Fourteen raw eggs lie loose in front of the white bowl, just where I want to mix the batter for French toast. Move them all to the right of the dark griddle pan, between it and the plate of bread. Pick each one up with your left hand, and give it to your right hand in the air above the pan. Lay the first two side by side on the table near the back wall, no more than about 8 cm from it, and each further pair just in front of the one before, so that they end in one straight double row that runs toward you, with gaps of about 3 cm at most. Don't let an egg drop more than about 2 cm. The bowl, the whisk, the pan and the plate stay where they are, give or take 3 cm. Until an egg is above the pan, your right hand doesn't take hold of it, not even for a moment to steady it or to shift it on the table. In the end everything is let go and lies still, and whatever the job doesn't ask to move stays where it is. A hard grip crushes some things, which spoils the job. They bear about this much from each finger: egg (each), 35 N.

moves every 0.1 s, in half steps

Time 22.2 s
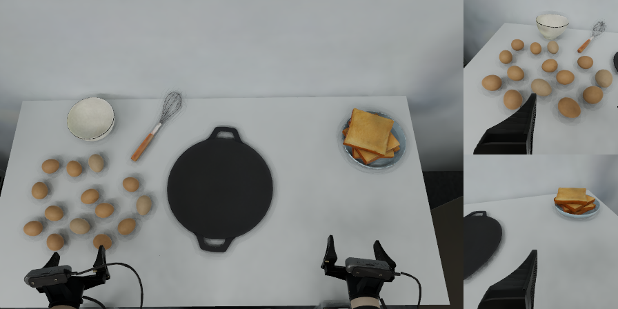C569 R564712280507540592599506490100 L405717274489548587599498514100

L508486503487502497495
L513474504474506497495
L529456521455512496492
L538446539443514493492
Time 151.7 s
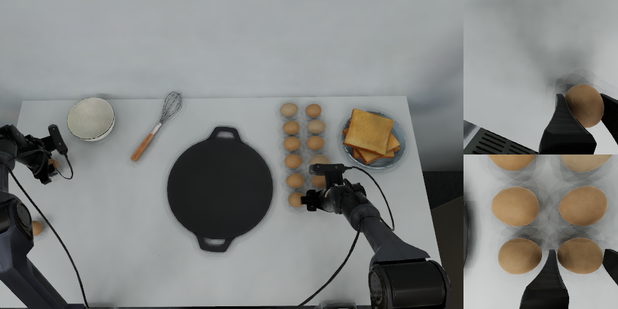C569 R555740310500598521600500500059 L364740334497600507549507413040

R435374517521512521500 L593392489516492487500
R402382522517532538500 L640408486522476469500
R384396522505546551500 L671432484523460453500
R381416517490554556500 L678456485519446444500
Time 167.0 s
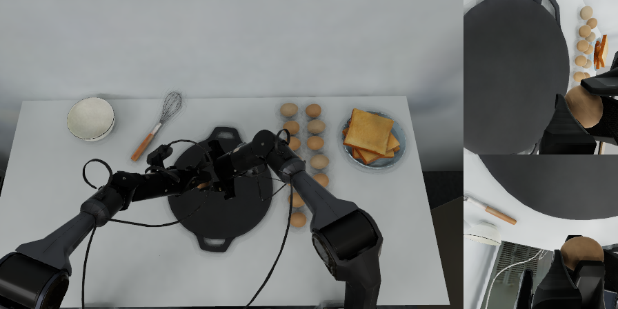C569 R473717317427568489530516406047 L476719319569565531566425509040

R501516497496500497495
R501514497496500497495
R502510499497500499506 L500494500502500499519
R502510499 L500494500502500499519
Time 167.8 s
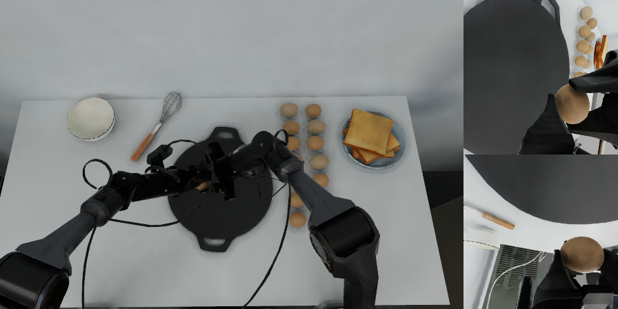C569 R473720317428568487530514405047 L476719319570565531566425509059

R514502506500500500500 L479480490
R530512512 L459462480
R571516503511498490500 L434456475503498505500
R608518493520494481500 L418468474504494512500
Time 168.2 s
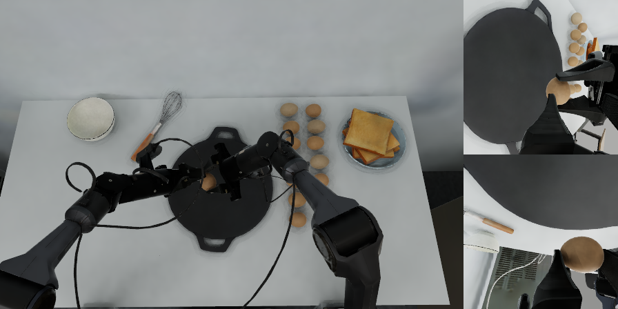C569 R477722317429569487530513406047 L472712318570563533564424507059

R635508479541478470500 L411494478502496526500
R649498477558462464500 L413508483501500533500
R647494476564450459500 L420514487500504540500
R642494476565446456500 L423516489501504542500
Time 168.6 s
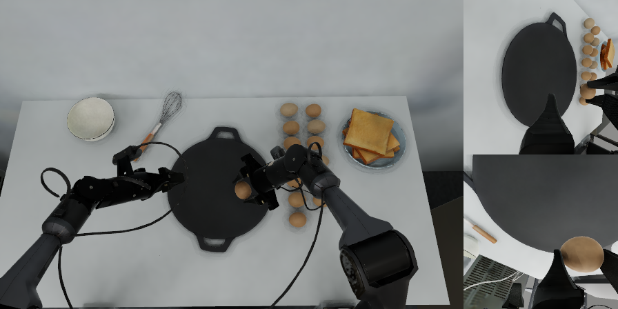C569 R502723311446584495553529420047 L457709314559573535576435506059

R635496475563442455500 L426512495503506546500
R631498475560438454500 L425510497505506547500
R631498477556436452500 L426510499506504548500
R634498478553434449500 L426508499506504548500
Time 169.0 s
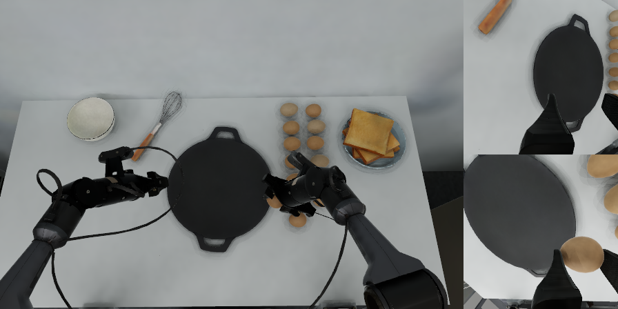C569 R523724304468594507583532453047 L446710313542584535590456500059

R641500474549434446500 L425508502504502549500
R648502473546436444500 L425506502505502551500
R640510472531444446500 L422506501507500550500
R633518476522454451500 L420506500507500550500
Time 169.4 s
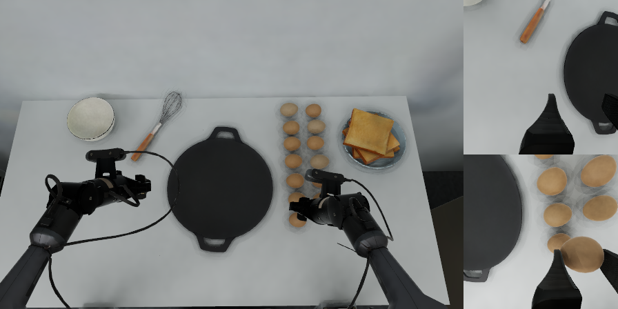C569 R545726298491598518599512489047 L435711312519591537598480498059

R590528488512468465500 L425504502506498544500
R551538499507480479500 L432506498506498539500
R521524510506488490500 L456508497504498525500
R510512511504494496500 L477510498503498514500
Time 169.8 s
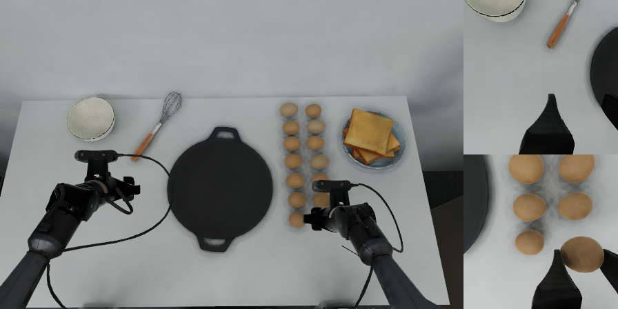C569 R554731296499598520600501500047 L426710312503592540600498498059

R505502511 L489508501501500506500
R504500509 L496508500
R504500509 L495508503
R504500509 L494508501
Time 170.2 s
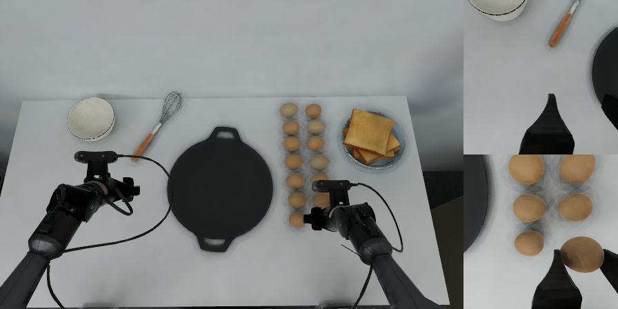C569 R554731296500598520600500500047 L425711312502592540600499498059

R504498507 L496506502
R503498505 L497504504
R502498504 L500502504
L502500504
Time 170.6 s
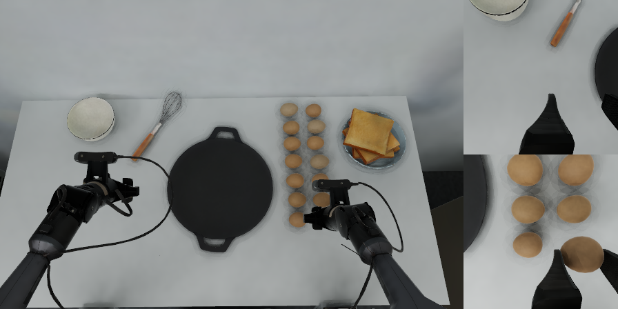C569 R554731297500598521600500501047 L425711312501592540600500498059

hold
hold
hold
R501516497
R502534495
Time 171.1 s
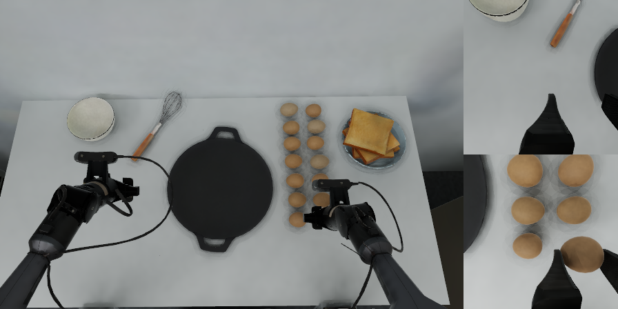C569 R554731297500598522600500501047 L425711312501591541600500498059

R501550493
R500558491
R501550493
R500542496
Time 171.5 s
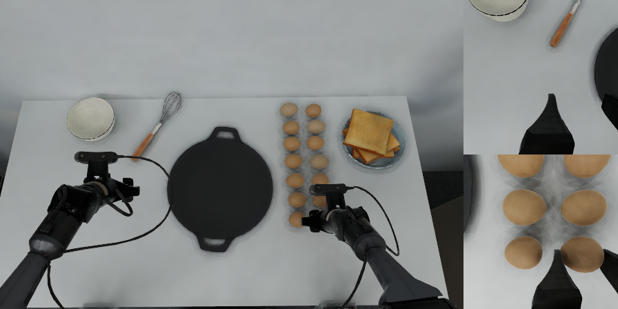C569 R554740297500598522600499502047 L425711312501591540600500498059

R500526496500502500514
R501514493498502501509
R500506491
R501506488
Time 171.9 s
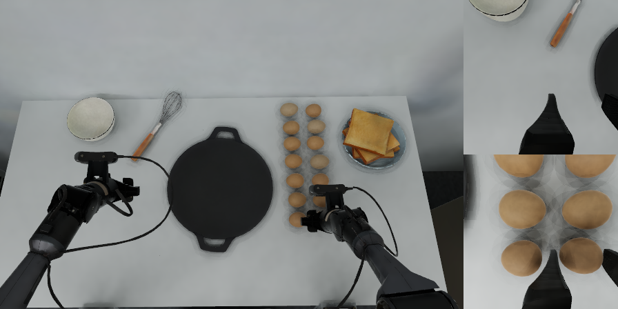C569 R554742297500597523600499502056 L425711312501591540600500498059

R499506489
R499506489
R499506489
R498474492
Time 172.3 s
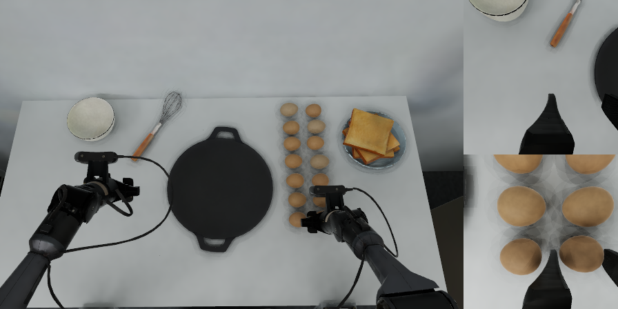C569 R554742297500598522600499502056 L425711312501591540600500498059

R500440496
R499398489509502500500
R498368483518502500500
R497366472522502500500
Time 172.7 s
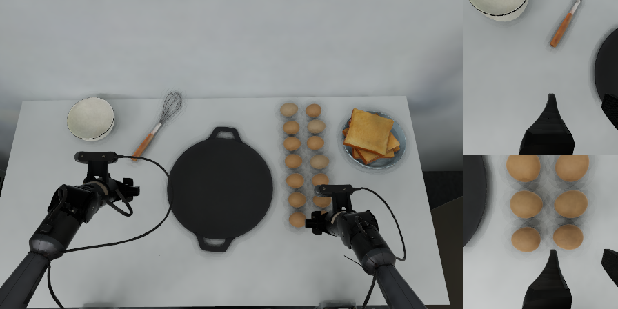C569 R555728294500597526600500500056 L425711312501591540600500498059

R499374467521500501500
R501400470518500500500
R503418479515498499500
R501448488511498499500
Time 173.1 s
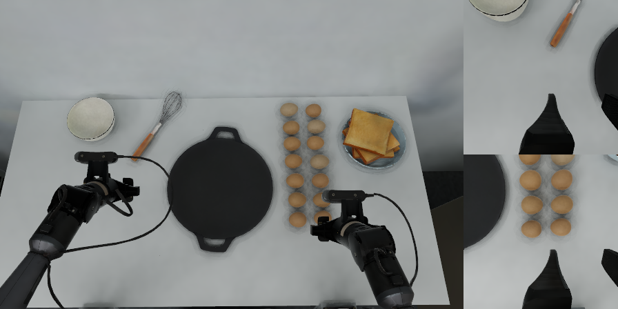C569 R555713289500594534600500500056 L425711312501591540600500498059

R501468497508500498500
R501482502
R500484504
R502486504
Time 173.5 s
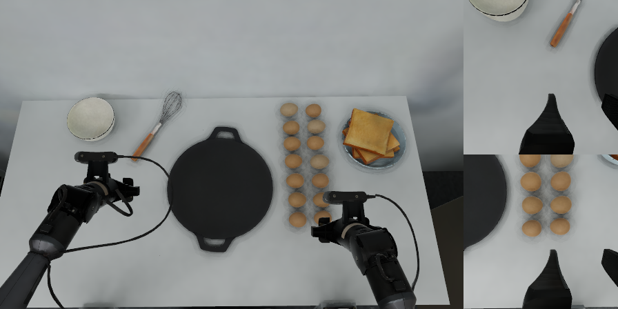C569 R554712289500594535600500500056 L425711312501591540600500498059

R502486504
R502488504
R499492503
R499496503
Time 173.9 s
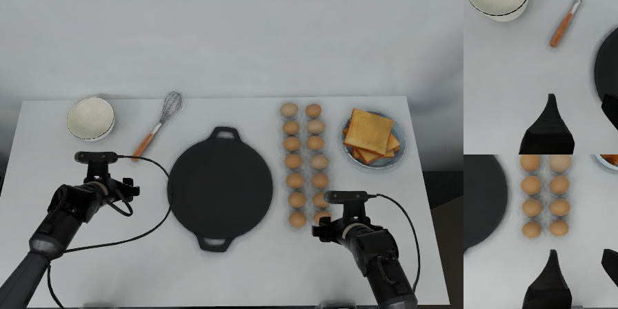C569 R555710289500593537600500500056 L425711312501591540600500498059

hold
hold
hold
hold
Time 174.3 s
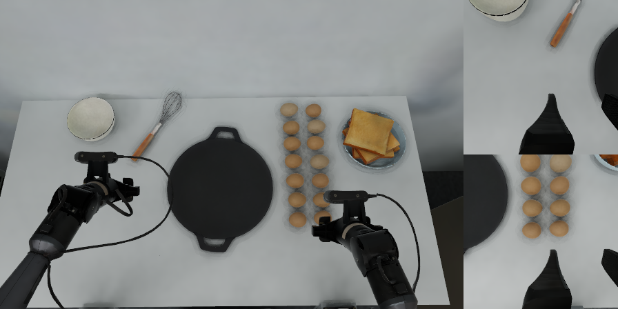C569 R555710289500593537600500500056 L425711312501591540600500498059

hold
hold
hold
hold
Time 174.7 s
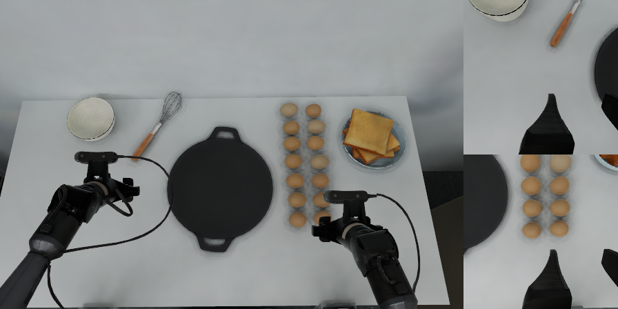C569 R555710289500593537600500500056 L425711312501591540600500498059

hold
hold
hold
hold
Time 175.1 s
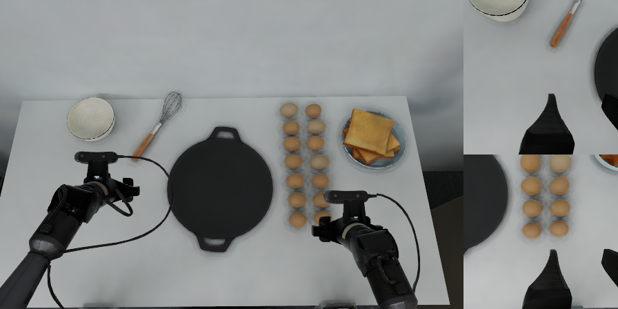C569 R555710289500593537600500500056 L425711312501591540600500498059

done
